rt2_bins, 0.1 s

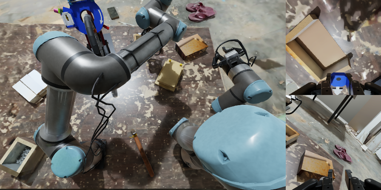R 508 -410 298, 93 -6 -37, 20 -76 61, 28. L 752 -21 175, 27 26 -93, -84 53 -9, 32. Camera 82 12 780, 36 -3 -93, -1 -100 2

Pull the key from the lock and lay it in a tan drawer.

0 128 128 128 128 128 128 174 135 124 115 132 128 124 255
